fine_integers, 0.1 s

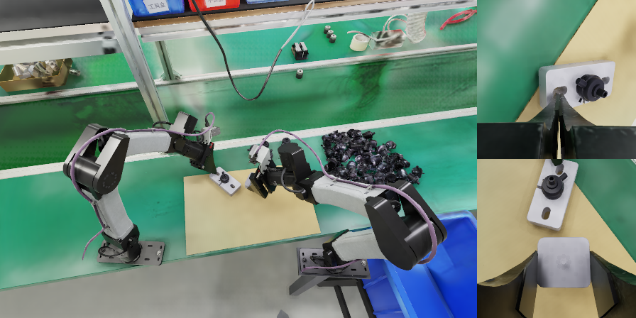R 235 -64 78, 34 78 -52, 92 -40 -1, 55. L 294 81 40, 13 -68 -72, -55 -66 52, 0. Camera -182 -41 840, 55 4 -83, 5 -100 -1
23472,-6387,7846,-19677,-12831,-10948,5504,29412,8073,3991,23385,-6388,4254,0

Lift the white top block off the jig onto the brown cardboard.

22439,-6754,5389,-19147,-13217,-10754,2976,27790,9247,1778,24127,-6303,3533,0
